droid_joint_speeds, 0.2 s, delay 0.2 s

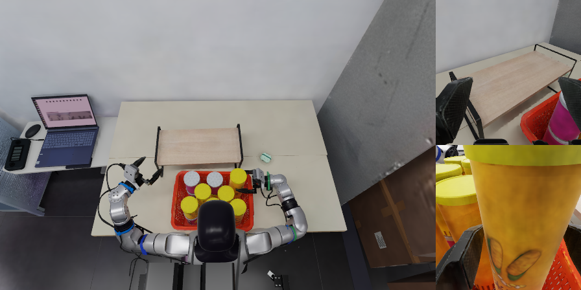R joints -29 -65 18 -2 61 6 70, 260 -95 184, 5 99 -14, 100 -5 0, 67. L joints -18 70 49 -10 -60 62 -50, 293 252 310, 80 -59 -10, -59 -80 0, 81. Camera -129 11 1174, 50 -2 -86, -3 -100 1

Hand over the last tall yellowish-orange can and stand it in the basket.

[0.03, 0.15, 0.09, 0.16, -0.15, -0.17, 0.04, 0.34, 0.00, 0.00, 0.00, 0.00, 0.00, 0.00, 0.00, 0.00]
